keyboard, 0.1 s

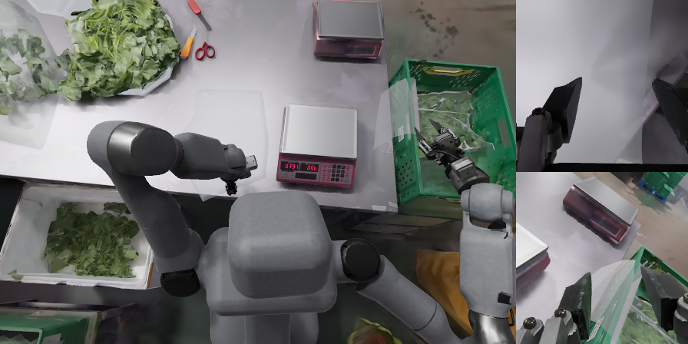R 521 767 422, -11 39 91, 75 -57 34, 44. L -106 1056 319, -11 99 8, 30 11 -95, 59. Camera 1075, 1 94 33, 100 -1 0

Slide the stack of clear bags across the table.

-
